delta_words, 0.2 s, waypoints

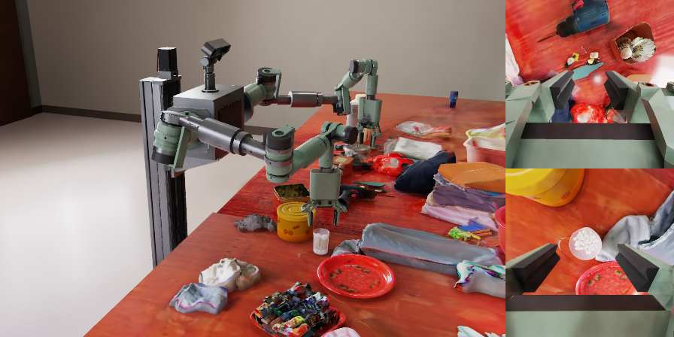R 237 771 1562, 0 100 1, 100 0 4, 74. L 496 659 2135, -1 100 0, -79 0 61, 43. Base. Camera 874, 0 34 94, 100 0 0

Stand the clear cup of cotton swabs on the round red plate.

R left 8 down 46 near 2 tipaway 0 open 1 L left 1 down 1 near 1 ccw 1 open 1 B500500499
